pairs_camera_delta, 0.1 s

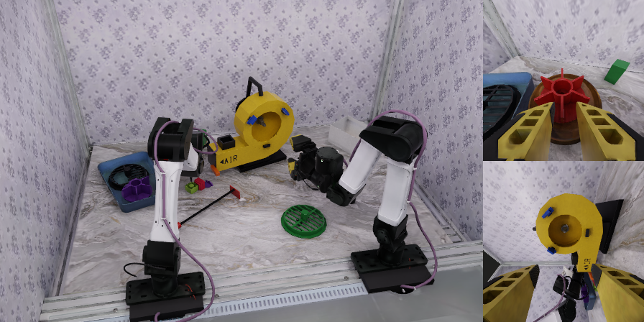R 157 -33 1356, -45 -52 73, 0 81 58, 71. L -227 -27 1529, -43 -19 88, 89 -25 38, 28. Camera 941, 0 -81 -58

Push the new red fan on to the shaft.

R: position x=+0 y=+0 z=+0 grip=+1 | L: position x=-5 y=+7 z=+3 rotation rx=+0.0 ry=-1.0 rz=-0.2 grip=-1
